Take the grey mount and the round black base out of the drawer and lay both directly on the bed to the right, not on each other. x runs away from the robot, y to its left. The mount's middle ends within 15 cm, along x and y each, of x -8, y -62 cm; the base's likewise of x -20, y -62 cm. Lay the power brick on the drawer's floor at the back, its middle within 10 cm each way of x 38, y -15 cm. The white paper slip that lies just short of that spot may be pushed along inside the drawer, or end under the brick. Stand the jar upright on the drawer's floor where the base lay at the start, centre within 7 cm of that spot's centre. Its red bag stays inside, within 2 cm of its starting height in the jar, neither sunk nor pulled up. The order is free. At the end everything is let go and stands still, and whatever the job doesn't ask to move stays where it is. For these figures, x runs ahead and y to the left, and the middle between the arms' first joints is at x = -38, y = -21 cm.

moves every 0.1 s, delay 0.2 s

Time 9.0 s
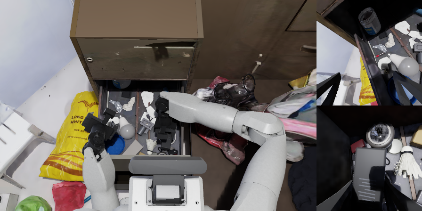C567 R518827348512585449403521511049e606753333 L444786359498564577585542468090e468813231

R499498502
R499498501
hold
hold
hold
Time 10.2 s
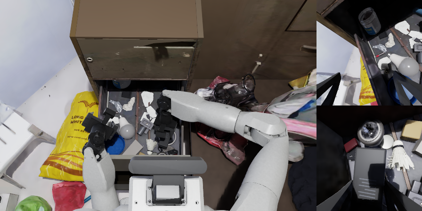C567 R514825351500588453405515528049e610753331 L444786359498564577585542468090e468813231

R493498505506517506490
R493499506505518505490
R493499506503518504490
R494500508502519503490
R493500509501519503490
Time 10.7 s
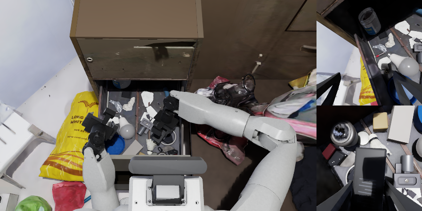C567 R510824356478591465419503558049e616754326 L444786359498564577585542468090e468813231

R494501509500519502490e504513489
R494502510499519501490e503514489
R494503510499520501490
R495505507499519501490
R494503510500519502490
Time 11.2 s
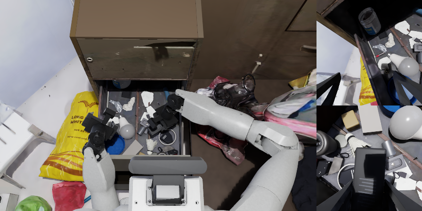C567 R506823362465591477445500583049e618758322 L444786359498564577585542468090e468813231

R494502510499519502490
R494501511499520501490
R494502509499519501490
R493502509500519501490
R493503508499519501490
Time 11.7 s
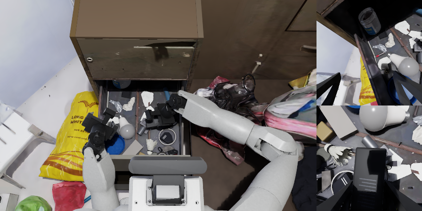C567 R504823370458590491479500598049e618765317 L444786359498564577585542468090e468813231

R492505507499519500490
R491505508499518499490
R490507507499518498490
R490507508499518498490
R495502515500519497490
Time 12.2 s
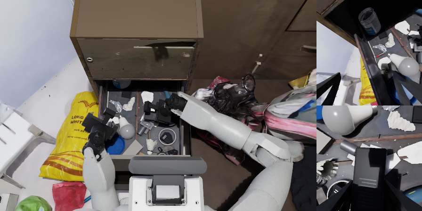C567 R501825376457590505515501599049e616769315 L444786359498564577585542468090e468813231

R498499524501523496490e497446540
R499497532502526495490e491454537
R498500530501528495490e486468530
R498505528500530495490e482487520
R497508526500530495490e479502511
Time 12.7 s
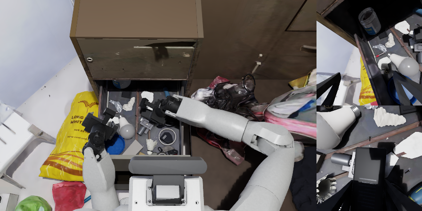C567 R498827380463592514540502592049e614759324 L444786359498564577585542468090e468813231

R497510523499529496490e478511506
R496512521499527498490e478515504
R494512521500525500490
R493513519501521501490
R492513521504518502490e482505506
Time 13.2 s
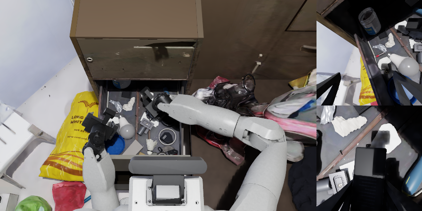C567 R498830392477593528576499565049e606760329 L444786359498564577585542468090e468813231

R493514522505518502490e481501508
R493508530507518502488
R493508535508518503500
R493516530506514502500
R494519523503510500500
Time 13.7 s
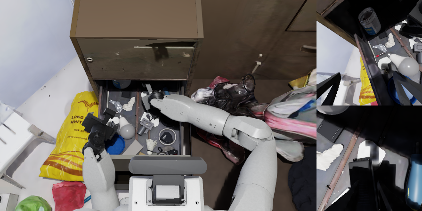C567 R494833407483588544593500536031e597764330 L444786359498564577585542468090e468813231

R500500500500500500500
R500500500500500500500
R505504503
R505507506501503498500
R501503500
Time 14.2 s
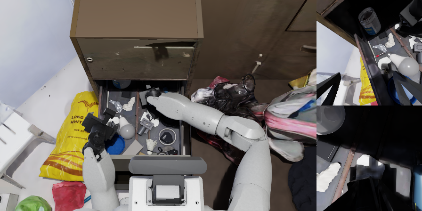C567 R494837412486588546596501528031e592766330 L444786359498564577585542468090e468813231

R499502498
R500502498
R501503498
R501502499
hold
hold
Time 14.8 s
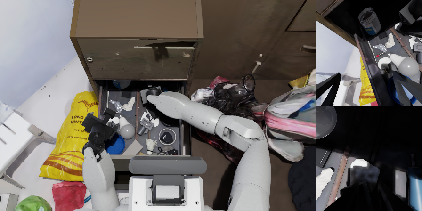C567 R494837413486587547596500528031e591766331 L444786359498564577585542468090e468813231

R501499497500498500515
R501496494500496500515
R504493486499492499523
R508492481499488498516
R511491479498486498519
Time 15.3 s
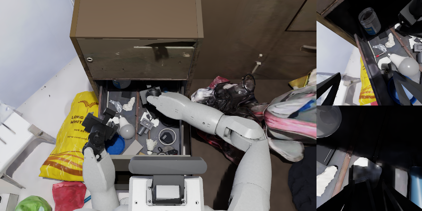C567 R493835410484587546594500533053e594765330 L444786359498564577585542468090e468813231

R512491480498488498512
R510492483498490498507
R506495489499493499500e512487502
R506498492499495499500e510488502
R505496492499495499500
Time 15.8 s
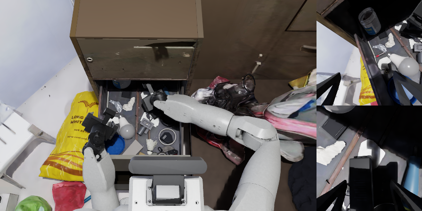C567 R497833400478589539586499551071e603761330 L444786359498564577585542468090e468813231

R503496491499495499500
R505497493499495499500
R505498494499496499500
R504500495
R503500495499497499500
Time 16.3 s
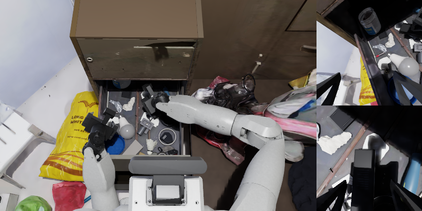C567 R498831396475590536582499558071e606757330 L444786359498564577585542468090e468813231

R503500494498496499500
R504499495499497500500
R503499499
R502500499
hold
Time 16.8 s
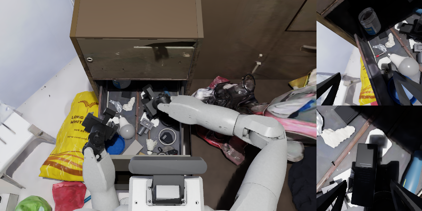C567 R499830394474590534579499561071e608756330 L444786359498564577585542468090e468813231

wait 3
R498505500500503500500
R495510500500506500500
R493521500501507501500
R491531497500506501500
R496524496499503500500
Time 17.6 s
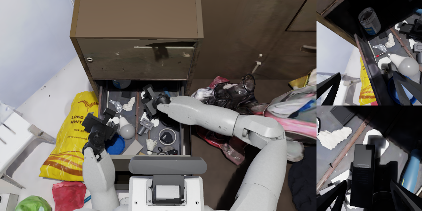C567 R497832395475590537582499557071e607758329 L444786359498564577585542468090e468813231

R500517498
R500515500
R500510502e497511494
R501507502e498510494
R499505499499500500460
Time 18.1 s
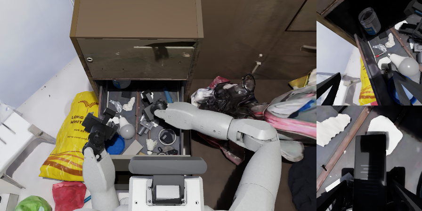C567 R497842394478590538584498554071e603763328 L444786359498564577585542468090e468813231

R500505497499500500460
R501502499500500500475
R501502500500500500485
R501502500500500500485
R500502499500500500485
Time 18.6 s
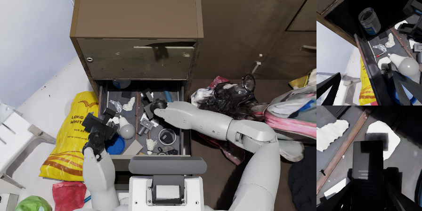C567 R497842394477590538584499554048e603764327 L444786359498564577585542468090e468813231

R500495499
R500487499
R501481501
R501477500
R499481504
R498485508
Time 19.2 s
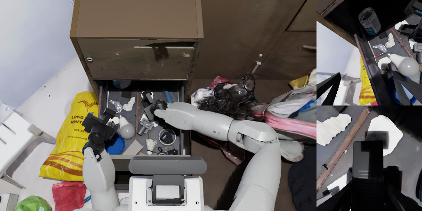C567 R498841391478591534584500555048e604764327 L444786359498564577585542468090e468813231

R499492506
R499495503
R499495503
R499495503
R498495503
R499496503
R499497502
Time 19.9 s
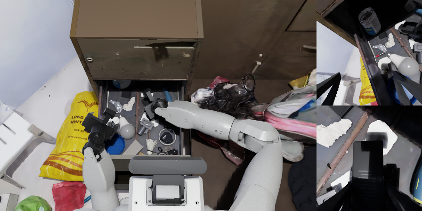C567 R497838392477591536584499555048e605763327 L444786359498564577585542468090e468813231

hold
hold
hold
R500501504500502500490
R500501507501504500490
R498502514501508501490
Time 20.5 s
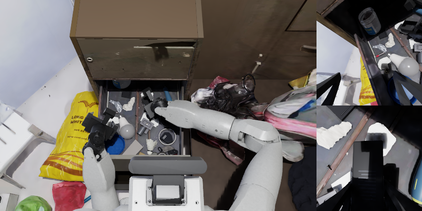C567 R497837393478590537584499554048e604763328 L444786359498564577585542468090e468813231

R497505518501510501490
R496508527502514501490
R494510532503516501490
R494507519501510501490
R493509516500506501490
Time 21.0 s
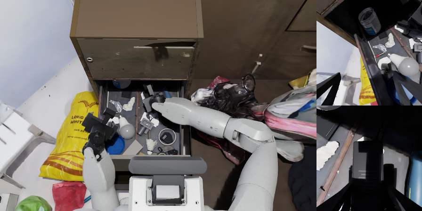C567 R497838405485588545594499535048e598765329 L444786359498564577585542468090e468813231

R495510520501506501490e481500507
R497511524501508500490e479499508
R497505514500504499490
R496502512501502500490
R496504511
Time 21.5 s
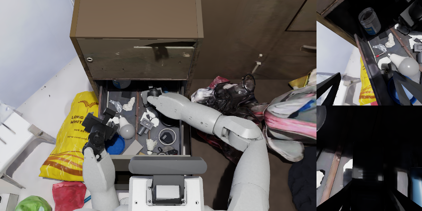C567 R496842415490588547597499524048e589767331 L444786359498564577585542468090e468813231

R497506511500501500490
R499505510500502499490
R498504508
R498504505
R499505504
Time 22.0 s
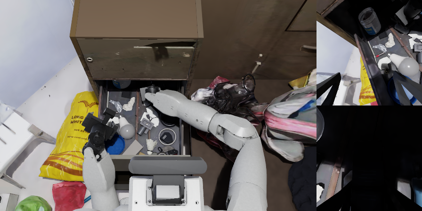C567 R493843419490587548598499522048e584767332 L444786359498564577585542468090e468813231

R500507505
R501508505
R501509502
R502508499500500499516
R503506498500500499516e500497502
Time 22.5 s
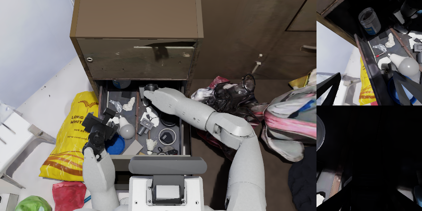C567 R492843422490587549598499522048e582766333 L444786359498564577585542468090e468813231

R503506498499500499513e501497502
R502505498
R501505498
R501504498
R500502498
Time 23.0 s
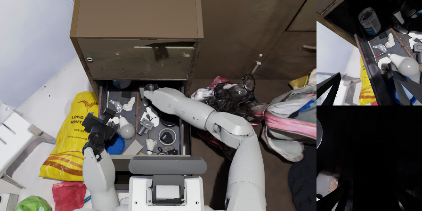C567 R493843423491586550598498521062e582766334 L444786359498564577585542468090e468813231

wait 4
R501498495
R502495491500499500500
R504490480500496501500
R508485472500494500500
R509490481500497500500
R509490482500496500500
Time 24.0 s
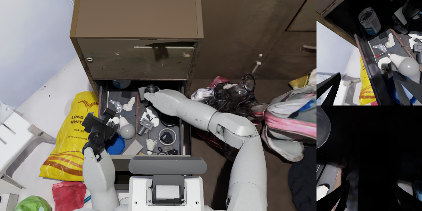C567 R493840416487586549597500526062e587765333 L444786359498564577585542468090e468813231

R507486475500493499500
R505485472500492500500
R507485476500489500500
R506485475500486499500
R508487480500483498505
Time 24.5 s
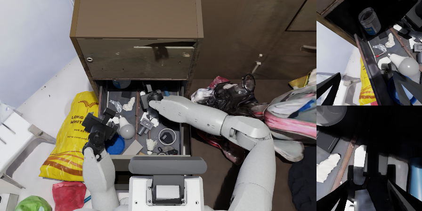C567 R495834403481587545592500538062e599762330 L444786359498564577585542468090e468813231

R503487484500481498505e518489498
R502488488500481498505e514488500
R500490487499481499500
R500490486499481498500
R501487489500481498500
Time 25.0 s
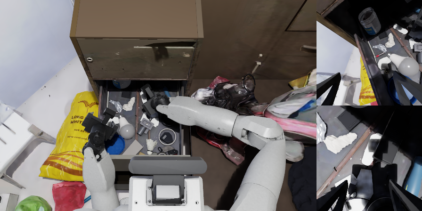C567 R495830393469589535574499567068e607756330 L444786359498564577585542468090e468813231

R501487490500481498500
R501488490500481498500
R500488489500481498506e506485504
R500487489500481498506e505487503
R500490488500481499505
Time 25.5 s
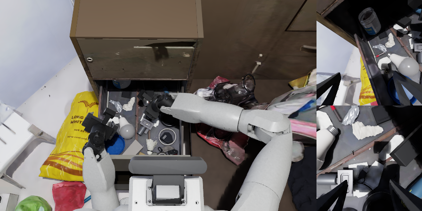C567 R495826386463590520545498589071e611745334 L444786359498564577585542468090e468813231

R500492486500480498500
R498489491501481498500e500487505
R496487494501481498500e498494503
R494492493501481499500
R498502490501480497500
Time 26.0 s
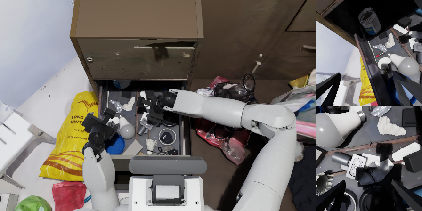C567 R494820380460592506511498599075e611738336 L444786359498564577585542468090e468813231

R498502493502480496505e491495506
R496497499503481496505e490501505
R493497500503482498505
R496505494502481496500
R496503495502480496500e487502505
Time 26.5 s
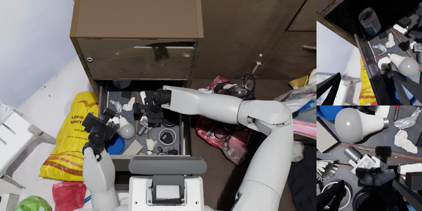C567 R493821375466594494476497597080e606735339 L444786359498564577585542468090e468813231

R494498499503480496500e489508503
R493500498503481498500
R499508492501481496500
R497504494502480496506e488507503
R495500497503480496506e488513501
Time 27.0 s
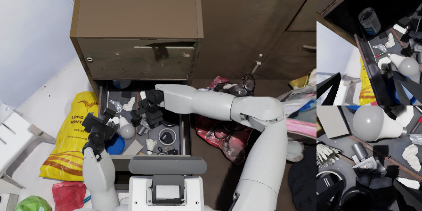C567 R492824372477596487443497582081e600734342 L444786359498564577585542468090e468813231

R493500497502482498500
R497506493501481496500
R498505495502483496500e490514499
R496500498502486497500e493520496
R495500498500492500500
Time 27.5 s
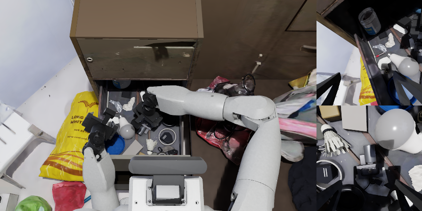C567 R492825370491598485418501557086e595737343 L444786359498564577585542468090e468813231

R503508494499495498500
R502504498e501514495
R500501500e501513495
R499503497
R503505497
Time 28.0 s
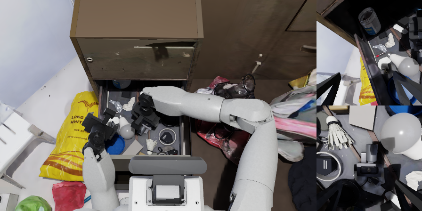C567 R489823370491599486414500551086e593742342 L444786359498564577585542468090e468813231

hold
hold
hold
R502508503503500499500
R503517504506501497500
R502527504506502497500e496529489
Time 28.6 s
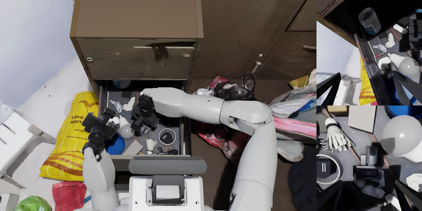C567 R490825369492599486414500550086e593746341 L444786359498564577585542468090e468813231

R502535502505502497500e494540484
R502543497503502497500e493543482
R501540494
R500532493
R498516498e496524488
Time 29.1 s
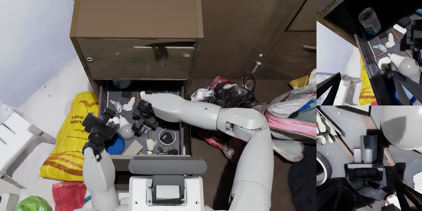C567 R492841372497600495415500553086e591756337 L444786359498564577585542468090e468813231

R497505502e498522487
R497503499500500501467
R501507494499499499467
R500502498500500500481
R500501499500500500489
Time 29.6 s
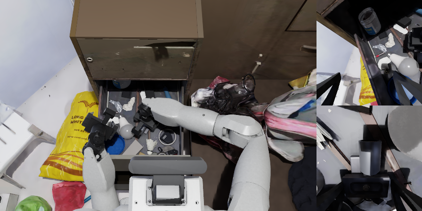C567 R491844372496600496415499553066e590763333 L444786359498564577585542468090e468813231

R500501499500500500489
R499501499500500500489
R499491499
R500482499
R501470501
R500462502e508494501
R498471506e505498500
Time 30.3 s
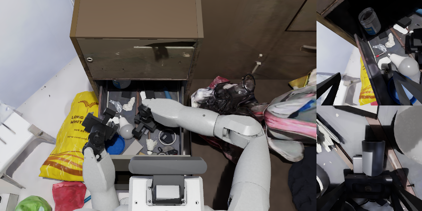C567 R492841369498600494415502552066e591763333 L444786359498564577585542468090e468813231

R498489503
R502503497
R501504496
hold
hold
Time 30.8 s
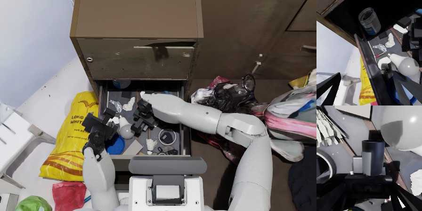C567 R491833371497600495415500552066e592761334 L444786359498564577585542468090e468813231

hold
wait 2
R501494501501501500490
R502489501502502499490
R504476501503505498490
R505466501504506497490
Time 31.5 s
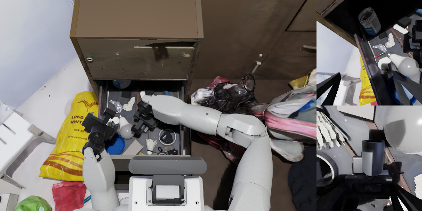C567 R492832371498600496416501554066e593760334 L444786359498564577585542468090e468813231

R506452502506508497490
R508445504507510496490
R513444502507510496490
R516447502507510496490e514456514
R527459497505510496490e523456508
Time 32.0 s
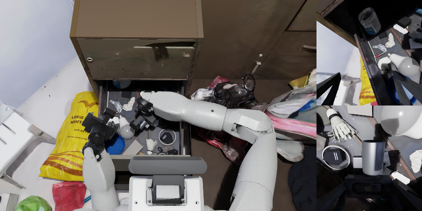C567 R496810371505600504426501567066e598750337 L444786359498564577585542468090e468813231

R537464496505511496490e530459502
R541476495503509498490
R540489495502507499490
R539498490500507499490
R525501492499504499490e520489492
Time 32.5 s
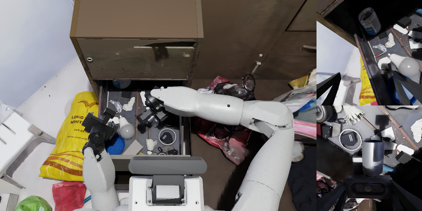C567 R511794370510599511438498578066e609736338 L444786359498564577585542468090e468813231

R524500494500504499490e520488491
R529497493501505499490
R536495493501506500490
R529498497501505500490
R528499495501504500490
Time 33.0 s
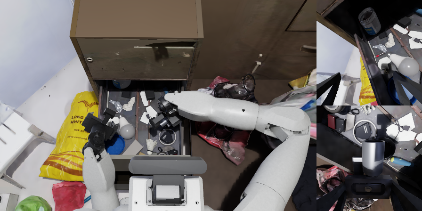C567 R526796364513599507445501583066e622733331 L444786359498564577585542468090e468813231

R530499491501504500490
R536499489500506500490
R529500495500505499490
R527500494500505499490
R529500491500505500490
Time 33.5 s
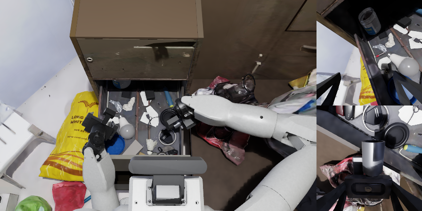C567 R542795362515599507453501588066e635730321 L444786359498564577585542468090e468813231

R536500488500506500490
R529501493500505499490
R526503490500505500490
R525504483500504501490
R531506479499505501490
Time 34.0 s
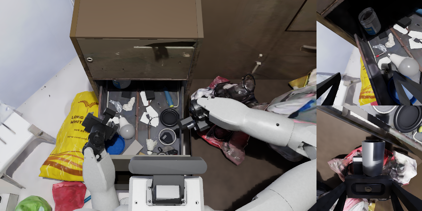C567 R554794359516599507460500592066e645729310 L444786359498564577585542468090e468813231

R531509477499506501490
R526512474500506501490
R523513470499505502490e519507462
R520514468499505503490e517508462
R518518465498505503490
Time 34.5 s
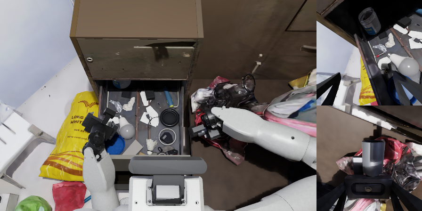C567 R567798348514599505468499595066e655728295 L444786359498564577585542468090e468813231

R518519462497505502490
R512513475498503501490
R511511476499503502490
R512513473500503503490
R517515466499504502490
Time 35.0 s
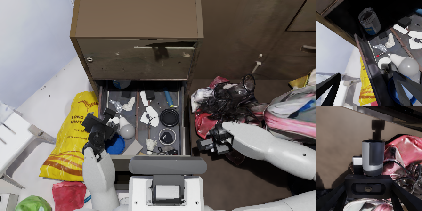C567 R574805335510599504474499597066e662729280 L444786359498564577585542468090e468813231

R514512474498504501490
R511512475498503502490
R511515472499503503490e507495470
R515516466499504502490
R513516471498504501490e506493472
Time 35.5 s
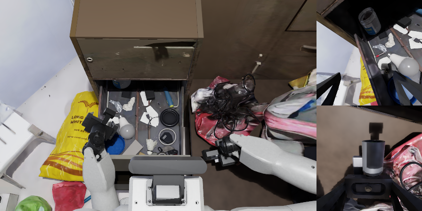C567 R580810323506600504480498598066e666727267 L444786359498564577585542468090e468813231

R512519470496504502490
R510523475498504503490
R512524474499504503490
R513529475498504502490
R510533479498504502490
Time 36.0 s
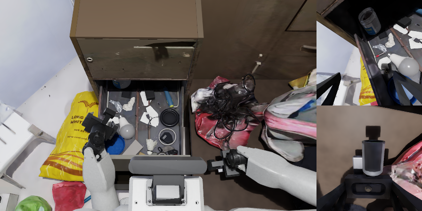C567 R585819312501600503488497599066e668724256 L444786359498564577585542468090e468813231

R508535483498504503490
R505536487498504503490
R504536489498504502490
R502533492499502502490
R501524493499501502490
